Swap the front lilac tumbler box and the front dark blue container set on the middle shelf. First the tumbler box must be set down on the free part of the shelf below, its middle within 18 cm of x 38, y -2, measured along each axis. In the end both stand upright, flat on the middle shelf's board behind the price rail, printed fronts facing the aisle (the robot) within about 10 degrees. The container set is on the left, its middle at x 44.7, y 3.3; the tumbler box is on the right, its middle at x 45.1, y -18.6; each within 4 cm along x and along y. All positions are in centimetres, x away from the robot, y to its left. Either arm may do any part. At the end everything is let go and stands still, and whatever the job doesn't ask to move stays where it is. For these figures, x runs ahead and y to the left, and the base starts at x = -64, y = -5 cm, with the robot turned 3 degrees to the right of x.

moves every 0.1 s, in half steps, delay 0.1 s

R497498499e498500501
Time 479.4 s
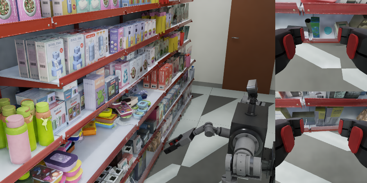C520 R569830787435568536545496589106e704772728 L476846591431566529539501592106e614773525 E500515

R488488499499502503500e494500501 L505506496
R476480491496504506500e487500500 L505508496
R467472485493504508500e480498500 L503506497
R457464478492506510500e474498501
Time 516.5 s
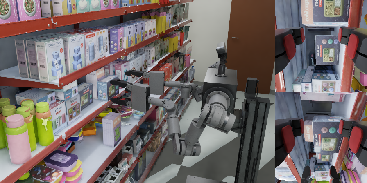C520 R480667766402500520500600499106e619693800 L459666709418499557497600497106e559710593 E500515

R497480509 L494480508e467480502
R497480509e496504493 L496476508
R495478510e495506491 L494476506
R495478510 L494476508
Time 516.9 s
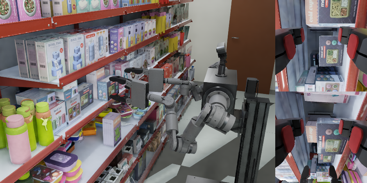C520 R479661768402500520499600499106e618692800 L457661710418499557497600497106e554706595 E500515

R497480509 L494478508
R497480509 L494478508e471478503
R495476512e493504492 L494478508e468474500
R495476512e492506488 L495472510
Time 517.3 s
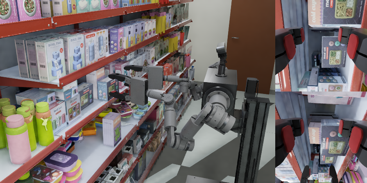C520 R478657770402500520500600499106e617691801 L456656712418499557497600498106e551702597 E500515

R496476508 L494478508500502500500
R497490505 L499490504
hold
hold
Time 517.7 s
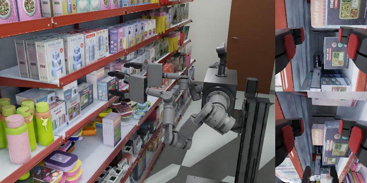C520 R478654772402500520500600499106e616691800 L455653713418499557497600497106e548699598 E500515

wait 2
R493500504499502498500 L489500504
R489498512499504498500 L477502507500504500500
R487496512500504500500 L473502508
R487496512e494514481 L476502510500504500500
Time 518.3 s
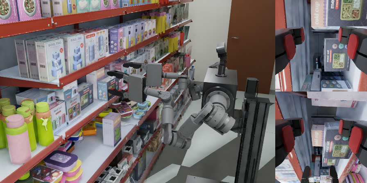C520 R476653773402501521501600499106e614690799 L453652715419499559497600498106e547698597 E500515

R483498512500502500500e496518480 L476500510e470480486
R480496510 L474500510e471478488
R478500511 L471498509
R482500510500502500500 L480498509
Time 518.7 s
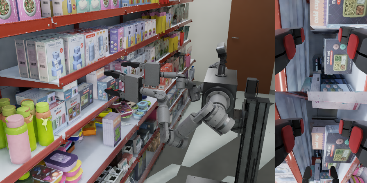C520 R473653776403501523500600499106e613692797 L447652717420499560497600497106e542695595 E500515

R482500510e494508487 L482498508
R478500509e496510487 L478500511
R476500510 L475500512e482480495
R482500508 L482500508e481482491
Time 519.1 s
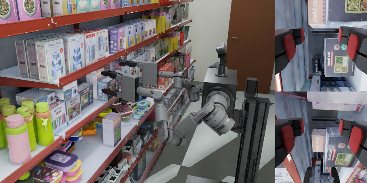C520 R468652778403500524500600499106e612692795 L442653719420499560497600497106e540692595 E500515

R481500506 L484498509
R476500510 L476500510
R476500512 L476500512
R482500508e496508489 L482500508
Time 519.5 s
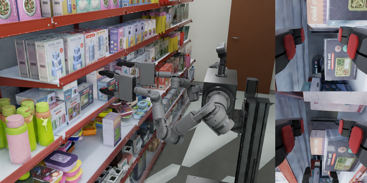C520 R463653780403501524501600500106e611691795 L437653721420499560497600497106e538689595 E500515

R489500493e494514481 L497498511
R494502481 L509498516e495490504
R497502484 L509500514e494490502
R498502486 L506500513
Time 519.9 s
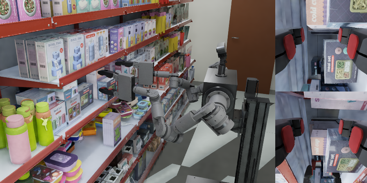C520 R461652778403501523500600499106e609692792 L437653724420500560497600497106e537686597 E500515

R498500486 L508500512
R496500487 L508500512
R498500492e497512484 L505500509
R499500492e498514482 L507500508
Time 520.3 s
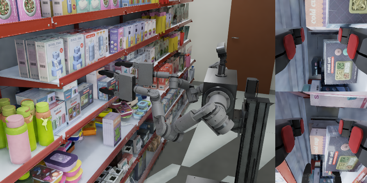C520 R460652777403501524501600500106e608692790 L437654725419500559497600496106e537686598 E500515

R498500486 L507500510
R496500487 L507500510
R496500489 L507498510
R499488490 L504488507e491488499
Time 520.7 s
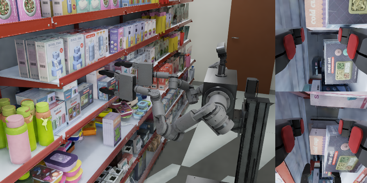C520 R460653777403501526501600501106e607693787 L438654725419500558496600495106e538685599 E500515

R500478494 L504476505e487482498
R500474494 L504470505
R499484492e492502488 L504482505
R498494492e498508488 L504494505
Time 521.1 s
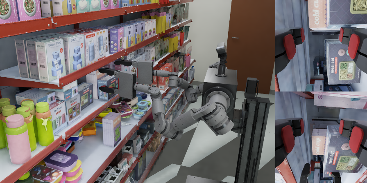C520 R460649777403501526501600501106e605692787 L438650726419500558496600495106e536682600 E500515

R498498492 L505498503
R500500494 L505498503
R500500494 L504498505
R498500492 L504498505
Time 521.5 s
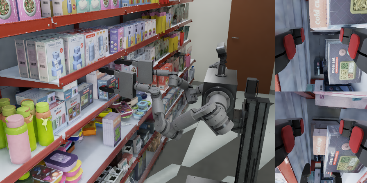C520 R460649777403501526501600501106e604692786 L437650725419500558496600494106e536682600 E500515

R498500494 L504498505
R500500494 L504498505
R499500492 L506498505
R499500492 L505496503
R498500494 L503498503
R498500494 L504498505
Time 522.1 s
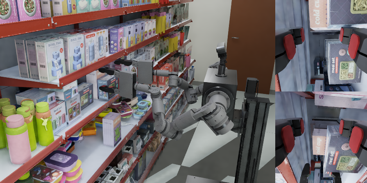C520 R460649777403501526501600501106e604692785 L438650725419500558496600494106e536682600 E500515

R500500494 L504498505
R500500494 L504498505
R498500492 L506498505
R498500494 L506498505
R500500494 L504496505
R499498492 L503498503
R493498483 L501498497
R487500473 L497498490
R486500469496496501500 L496500487
R485500467496496501500 L496498487
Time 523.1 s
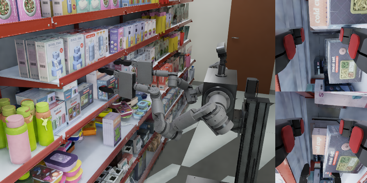C520 R459649775403501526502600502106e603692784 L437650724419500558496600494106e535682599 E500515

R488500476e495510478 L498498494
R490498474496496501500e497512476 L497500490503500497500
R488500468496496501500 L497498484
R485500467494496502500 L494498481504500499500
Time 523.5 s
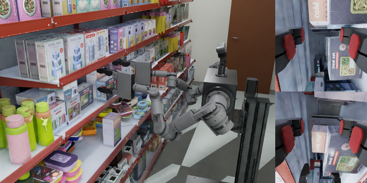C520 R456649771403501525502600502106e602693780 L435650719418501557496600493106e534683596 E500515

R486498471494496502500 L495498485
R488498468 L496498487
R487498466e493506471 L495498483503500497500
R487498464e492508469 L494500481
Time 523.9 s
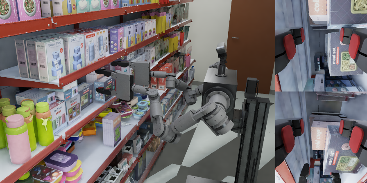C520 R454649767403501524502600502106e600692777 L433650715418500557496600493106e533684593 E500515

R490498468 L497500484
R490500468 L497498484506500498500e503512491
R487500466496496501500 L495498483e503514491
R487500464496496501500 L495500483
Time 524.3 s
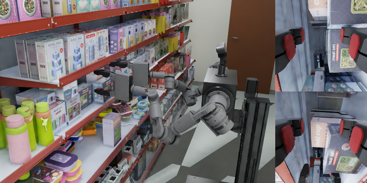C520 R452649762403501524502600502106e598692772 L431650711417500556496600493106e532685590 E500515

R490500468494496502500 L497498484
R491500465 L497498484
R488498464e491500473 L496498482
R488498464 L496498482
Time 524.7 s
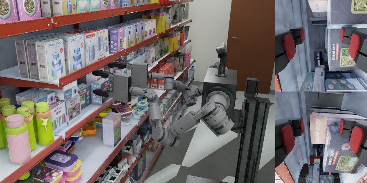C520 R449650757403501523502600502106e597691769 L429650706417500556495600493106e532687586 E500515

R490498463 L497498484
R489498466 L497498484
R488500464 L497500484e505512490
R490500463 L497498484e506514492
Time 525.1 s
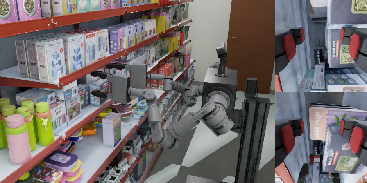C520 R447650751403501523502600502106e595690764 L426649700417500556495600493106e531688582 E500515

R490498463 L497500484505502496500
R490498463 L497498484505502496500
R490498463 L497498484
R488498462e486482490 L497498484505502496500
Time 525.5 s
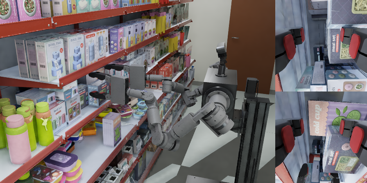C520 R445650747403501523502600502106e593689760 L425649695417500555495600493106e531689579 E500515

R488498464e487480494 L497498484505502496500
R490500463 L497498484506502498500e504510486
R490500463 L497500484506502498500e504512486
R490498463 L497500484505502496500
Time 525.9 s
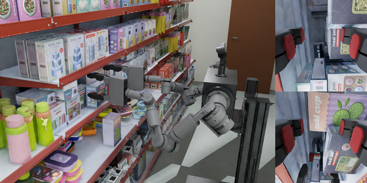C520 R443650742403501524502600502106e591686758 L423649690417500555495600493106e530690575 E500515

R491498465 L498496486505502496500
R490498463 L498498486505502496500
R490498461 L497498484505502496500
R490496461e489478487 L496498482506502498500
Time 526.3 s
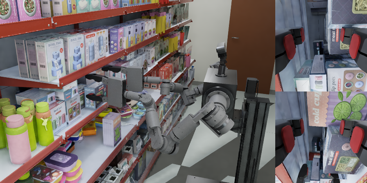C520 R441651737403501524502600502106e590683754 L421650685416501555496600492106e530691571 E500515

R491498465e491480490 L498498488506504498500
R492498467 L498500488505504496500
R490498463 L497498484505502496500
R490498461 L496498482505502496500
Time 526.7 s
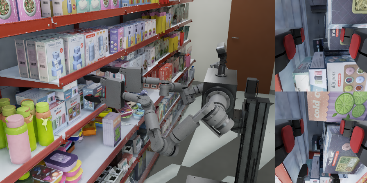C520 R439651732403501524502600502106e588680751 L419650680417500555495600492106e529691566 E500515

R491498465 L498498488505502496500
R491500465 L498500488508502498500
R490504463 L497504484508502498500
R490506463 L497506484505502496500
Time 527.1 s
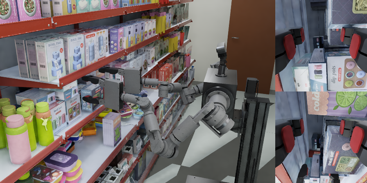C520 R437651727403501524502600502106e587678747 L417650675416500555495600492106e529691562 E500515

R495502470e495484491 L500502494505502496500
R498504482e496490501 L503506503505502496500
R498510488 L507510508505504496500
R498514488 L507512508507504496500
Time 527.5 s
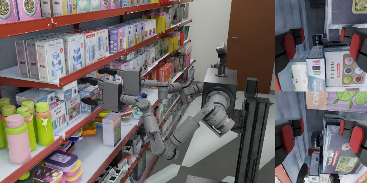C520 R435652723403501523501600503106e587676745 L416651672416500555495600492106e530691559 E500515

R500514487 L507512508508502498500
R503508495 L503506501506502498500
R503502503 L499502496505502496500
R503498503 L498500494505502496500
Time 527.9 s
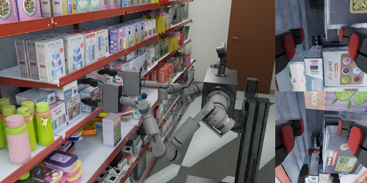C520 R436653723403500523501600502106e587677746 L416653672417500555495600493106e531693558 E500515

R501500504 L498500494505502496500
R502500506 L499500496
R502500506 L498500494
R502500506 L496500495
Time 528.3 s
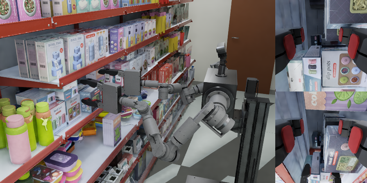C520 R436653724402500521500600500106e587678748 L416653671418500557497600495106e531692556 E500515

R502500506 L496500493
R502500508 L496500493
R502500508 L496500493
R501500508 L496498495
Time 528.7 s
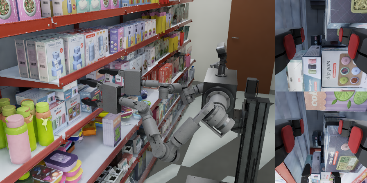C520 R437652724402500520500600500106e587679750 L416653671418500558497600497106e531692555 E500515

R500502506 L496500495
R502502506 L498500494
R502500506
R502500508
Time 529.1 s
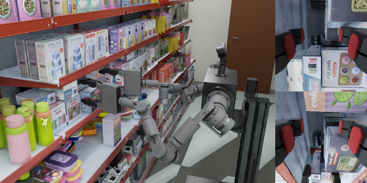C520 R437652725402500520499600499106e588679751 L415652670419500558497600497106e530692554 E500515

R502500508
R503500510
R503502510
R502502506
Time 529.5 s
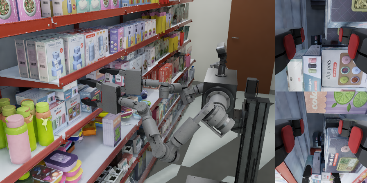C520 R437652727402500520499600499106e588680752 L415652670419500558497600497106e530692553 E500515

hold
hold
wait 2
R511500496 L511502496
R522500491 L522502491
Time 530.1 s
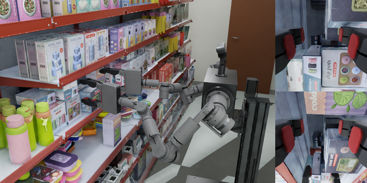C520 R438652727402500520500600499106e588681753 L416652670419499558497600497106e531692553 E500515

R526502490 L527500492
R523502493 L520502491
R521500493 L520502491
R524500490 L524502490
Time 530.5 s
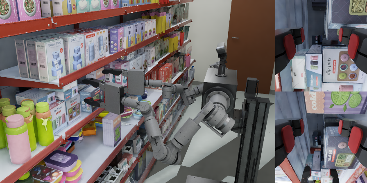C520 R443653725402500520500600498106e589683753 L421651668419499558497600498106e532693551 E500515

R526502490 L526502490
R523502493 L520502491
R523500493 L520502491
R524502490 L524504490
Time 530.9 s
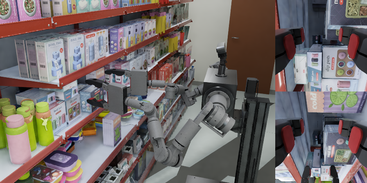C520 R448653723402500520500600498106e590685752 L426651666419499558498600498106e533695549 E500515

R524502490 L526502490
R520502491 L522504491e501498483
R521506493 L522508495e501498483
R523512495e502504508 L522512495
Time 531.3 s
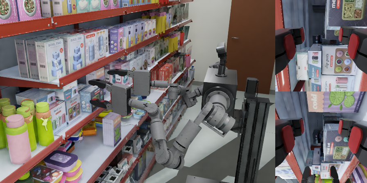C520 R453653722402500520500600498106e591687752 L431652664419499558497600498106e535696547 E500515

R523514495e503504510 L522514495
R518512498 L518514496
R514516498 L517516501
R513522500 L516522503
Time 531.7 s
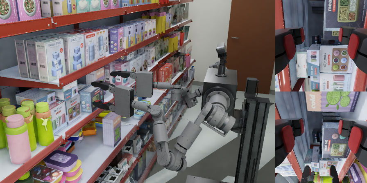C520 R457656721402500520500600499106e593688753 L435655663419499558497600497106e537698545 E500515

R513524502 L514526504e510512493
R511520501 L511522503e508508491
R511520501 L513520507
R511524503e504506513 L512524505
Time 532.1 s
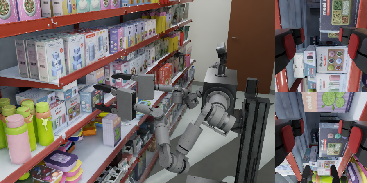C520 R460661721402500520500600499106e595692754 L438660664418499558497600497106e540702545 E500515

R511526503e503504516 L512524505
R509522503 L510522505
R509520501 L510522505
R509524501 L513524507
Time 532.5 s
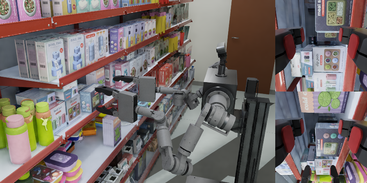C520 R462665721402500520500600499106e596693757 L440664664418499558497600497106e543705545 E500515

R511524503 L513526507
R511520501 L510522505
R509520501 L512522505
R509524503e503502516 L513522507
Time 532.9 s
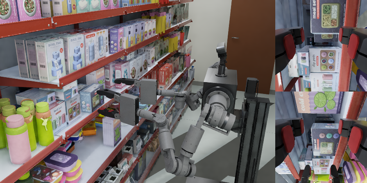C520 R464670721402500520500600499106e598696758 L442669665418499558497600497106e547708545 E500515

R511526503e503502516 L513524507
R509520503 L512522505
R509522501 L512522505
R511522501 L512524505
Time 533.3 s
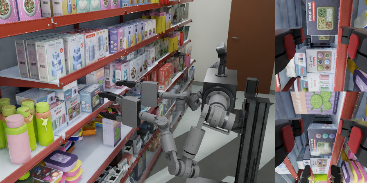C520 R466675722402500520500600499106e599697760 L445674667418499558497600497106e551711546 E500515

R511526501 L512526505
R509520501 L510522505
R509520503 L510522505
R511524503 L511524507
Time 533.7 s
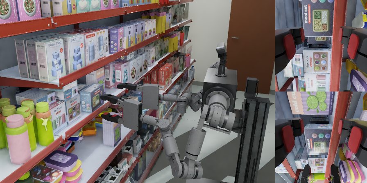C520 R468679722402500520500600499106e602699761 L447679668418499558497600497106e555714546 E500515

R511526503e506504513 L513526507
R509522501e502502512 L510520505
R507522502 L508520506
R508524504 L511524507
